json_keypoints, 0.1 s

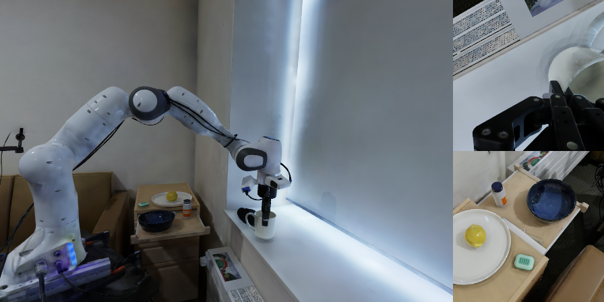R 563 -444 168, 5 5 -100, 89 44 7, 6. Camera -225 -830 568, 79 59 -13, 60 -80 2
{"arm": {"points": [557.6, -449.7, 287.7, 552.0, -449.4, 167.1, 575.0, -438.0, 168.8]}}

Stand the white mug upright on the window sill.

{"arm": {"points": [559.9, -452.6, 280.4, 556.2, -453.3, 160.1, 574.3, -444.5, 161.1]}}
